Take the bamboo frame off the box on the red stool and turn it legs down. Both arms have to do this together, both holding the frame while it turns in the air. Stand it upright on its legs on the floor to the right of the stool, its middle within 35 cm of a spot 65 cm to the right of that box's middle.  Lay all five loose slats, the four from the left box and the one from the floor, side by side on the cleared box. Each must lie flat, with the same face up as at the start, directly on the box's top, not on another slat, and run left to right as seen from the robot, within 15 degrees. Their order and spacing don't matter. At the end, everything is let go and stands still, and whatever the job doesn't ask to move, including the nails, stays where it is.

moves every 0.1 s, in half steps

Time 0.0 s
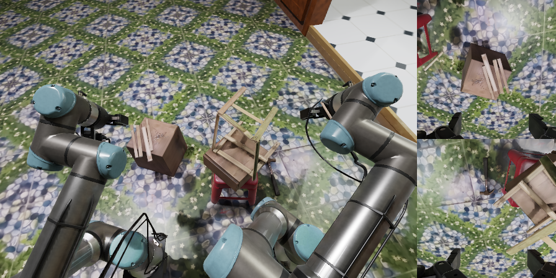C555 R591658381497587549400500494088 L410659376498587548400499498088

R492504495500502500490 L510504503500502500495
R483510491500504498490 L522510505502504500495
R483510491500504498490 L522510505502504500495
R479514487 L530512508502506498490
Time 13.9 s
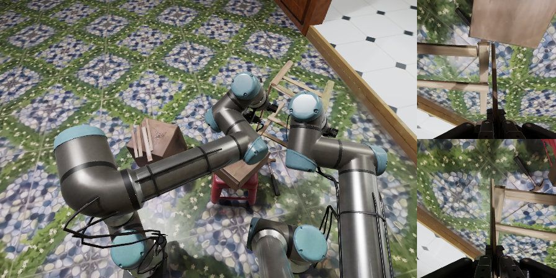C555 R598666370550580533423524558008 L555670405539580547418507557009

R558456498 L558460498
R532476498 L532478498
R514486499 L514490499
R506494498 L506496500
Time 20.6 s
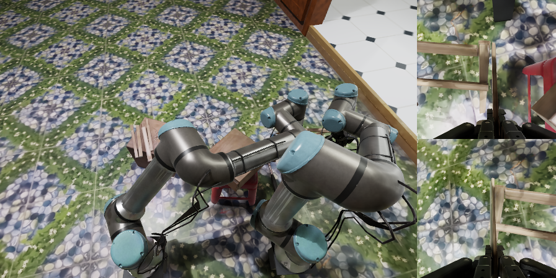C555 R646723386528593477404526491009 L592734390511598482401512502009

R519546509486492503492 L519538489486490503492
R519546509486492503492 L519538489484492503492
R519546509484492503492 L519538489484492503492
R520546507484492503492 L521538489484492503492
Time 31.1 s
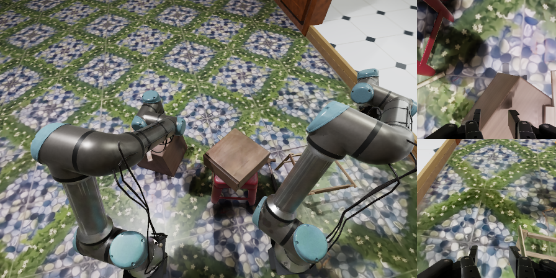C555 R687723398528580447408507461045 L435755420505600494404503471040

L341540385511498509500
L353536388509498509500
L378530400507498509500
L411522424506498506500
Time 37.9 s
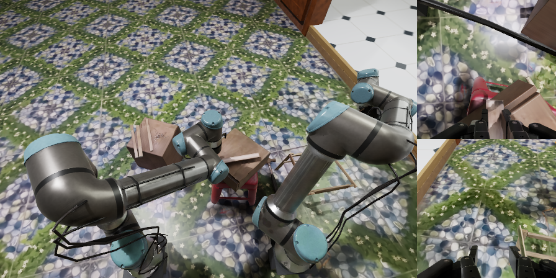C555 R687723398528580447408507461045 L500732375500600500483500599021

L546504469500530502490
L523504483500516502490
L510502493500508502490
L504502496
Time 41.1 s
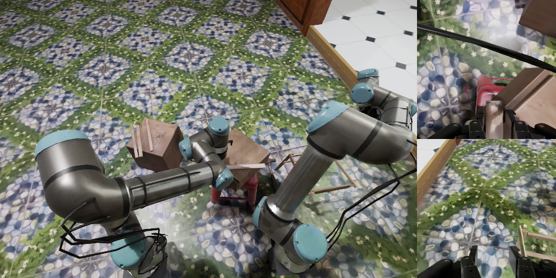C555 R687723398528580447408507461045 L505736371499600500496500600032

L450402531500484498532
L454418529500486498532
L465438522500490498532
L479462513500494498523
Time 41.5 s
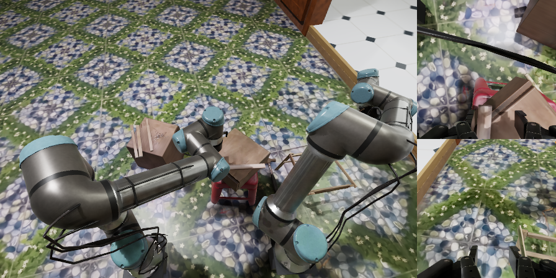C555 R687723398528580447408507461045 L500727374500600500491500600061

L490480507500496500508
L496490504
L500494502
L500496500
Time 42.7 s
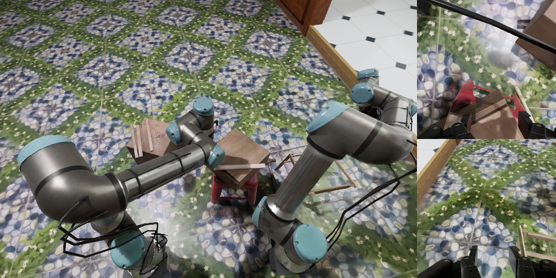C555 R687723398528580447408507461045 L490728388500600500465500594065

L339562664500404500500
L296574673500390500500
L344556622500420500500
L293572635500402500500
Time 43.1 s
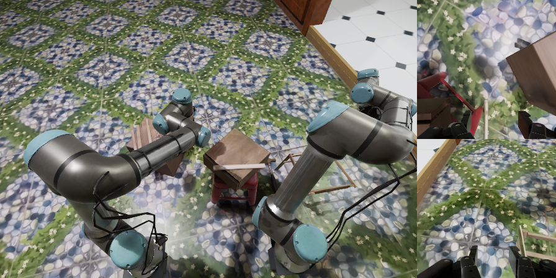C555 R687723398528580447408507461045 L468735409500600500429500570065

L240588639500386500500
L280574612500406500500
L236588607500392500500
L303566573500422500500
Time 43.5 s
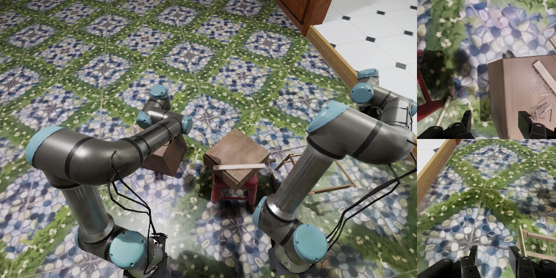C555 R687723398528580447408507461045 L440744424500600500406500534065

L263578565500410500500
L240586553500404500500
L287572538500424500500
L280574526500422500500
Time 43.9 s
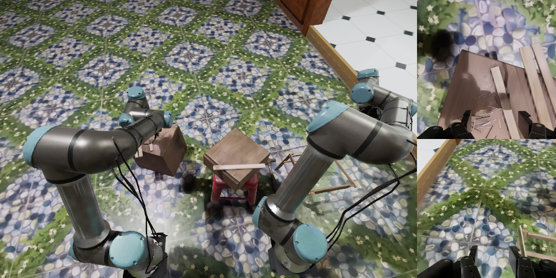C555 R687723398528580447408507461045 L412753431500600500400500499065

L303568513498432498500
L337558505498444498500
L386542501498460498500
L430528497500476500500
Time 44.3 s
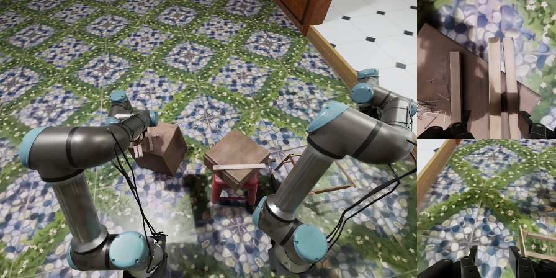C555 R687723398528580447408507461045 L392759432500600500403500475065

L464518498500488500500
L482512499
L492508499
L496506500
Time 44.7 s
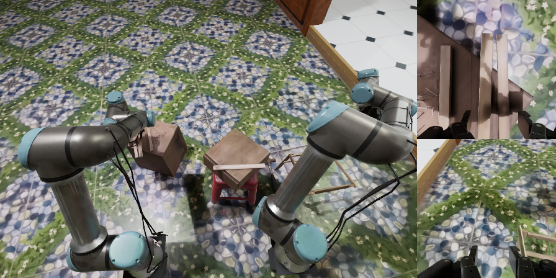C555 R687723398528580447408507461045 L389761432500600500404500471065

L498506500
L500504500
hold
hold
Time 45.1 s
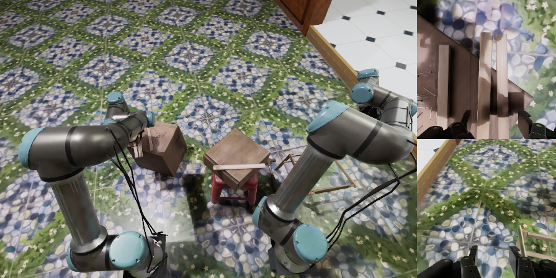C555 R687723398528580447408507461045 L388761432500600500404500471065

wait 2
L502510498
L502520496
L502530496
L502536494
L502532496
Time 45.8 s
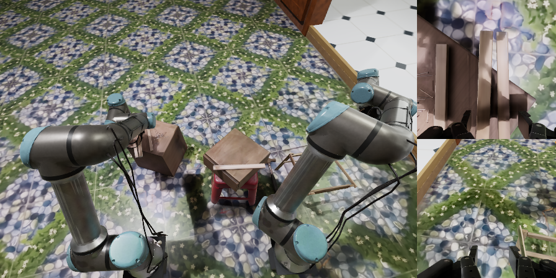C555 R687723398528580447408507461045 L388764432500600500404500471065

L502528496
L502520498500502500460
L502514498500502500460
L502508498500502500460
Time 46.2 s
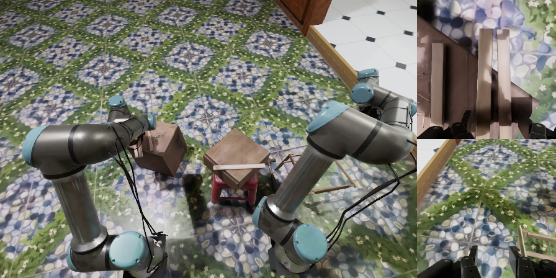C555 R687723398528580447408507461045 L388767432500600500404500471060

L502504498
L500502498500500500460
L500502498498500500460
L500502498498500500470
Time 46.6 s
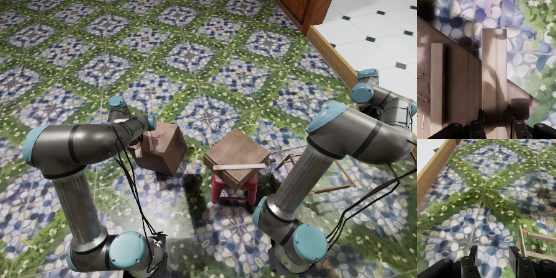C555 R687723398528580447408507461045 L389767432500600500404500472031

L500502498498500500470
L500502498498500500470
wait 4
L506482496
L512464495500504500490
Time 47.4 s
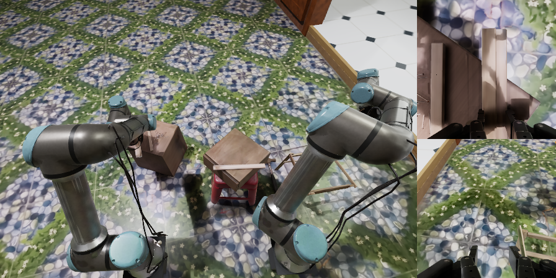C555 R687723398528580447408507461045 L389767432500600500404500472031

L539432485500514500490
L566404478502524500490
L594390468500534500490
L617386462500540500490
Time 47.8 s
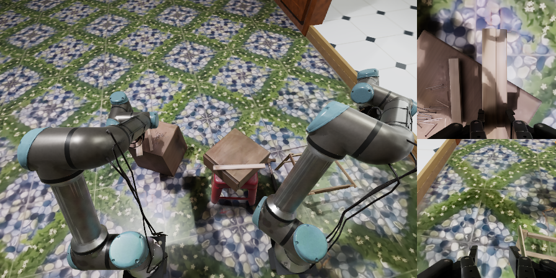C555 R687723398528580447408507461045 L396758429500600500402500480031

L629388456500544500490
L635388455500548500490
L639390453500548500490
L607416463500538500490
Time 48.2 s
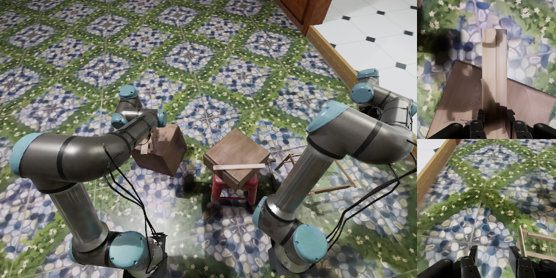C555 R687723398528580447408507461045 L412745424500600499400500499031

L607416463500538500490
L609414461500538500490
L621406458500542500490
L596424466500534500490
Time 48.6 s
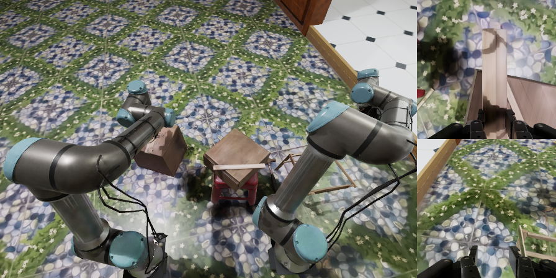C555 R687723398528580447408507461045 L425735420500600499401500515030

L568446476502524500490
L539466487502514500490
L518480493502506500490
L508488497
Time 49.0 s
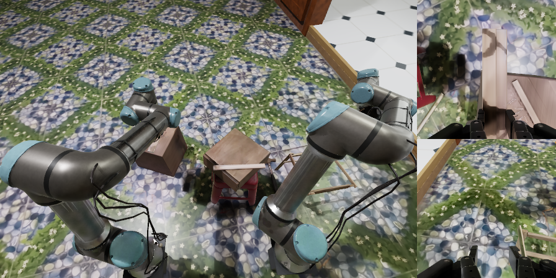C555 R687723398528580447408507461045 L431730418500600500403500523030

L502494496
L500496498
hold
hold
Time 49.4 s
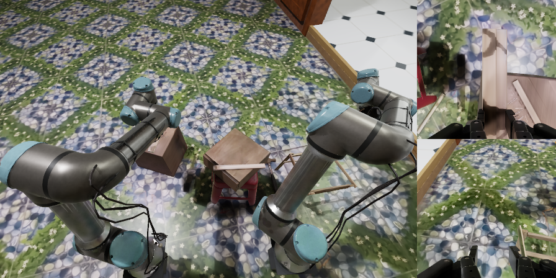C555 R687723398528580447408507461045 L432729417500600500403500523030

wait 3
L516502501500506500490
L562502504500522500490
L630506502500548500490
L709508494500576500490
L784510476500602500490
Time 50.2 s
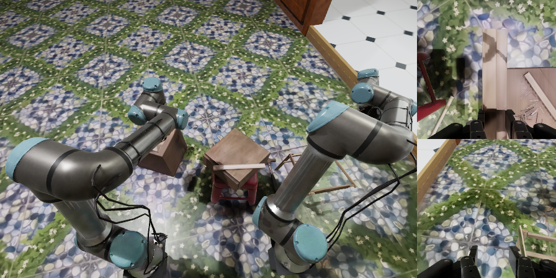C555 R687723398528580447408507461045 L445730417500600500408500539030

L740508476500586500490
L778510450500600500490
L705508457500574500490
L749510428500590500490
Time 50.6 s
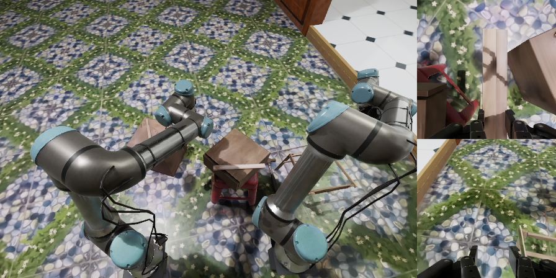C555 R687723398528580447408507461045 L472731414500600500427500568030

L779512396500604500490
L730510409500586500490
L746512382500594500490
L737512369500592500490
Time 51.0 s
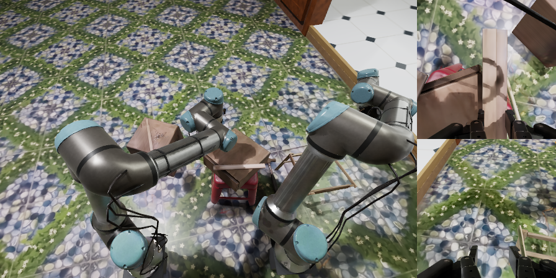C555 R687723398528580447408507461045 L501732403500600500457500590030

L683508394500572500490
L665508393500566500490
L626506414500552500490
L586504437500536500490
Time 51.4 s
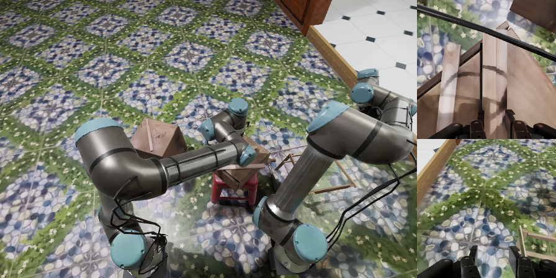C555 R687723398528580447408507461045 L525733389500600500489500599030

L555504461500522500490
L531502478500512500490
L517502489500506500490
L510502495
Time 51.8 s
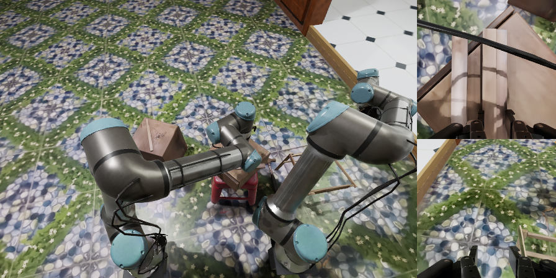C555 R687723398528580447408507461045 L530733385500600500495500600030

L506502498
L504500500
hold
hold
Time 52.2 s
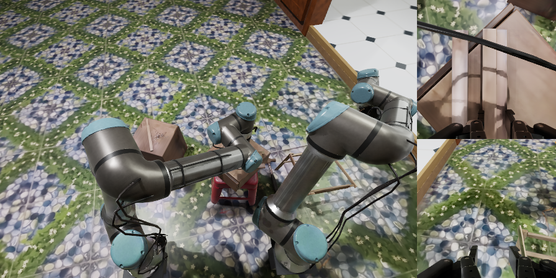C555 R687723398528580447408507461045 L531733385500600500496500600030

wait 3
L498510500
L498520500
L498526500
L498532500
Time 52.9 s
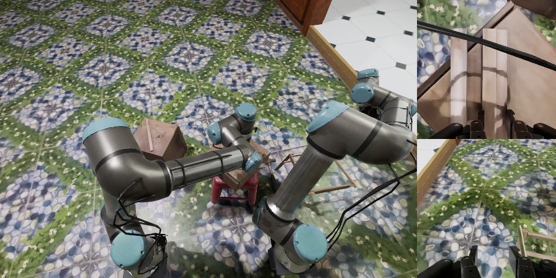C555 R687723398528580447408507461045 L531735385500600500497500600030

L498528500
L498522500
L498516500500500500515
L496510500500500500515
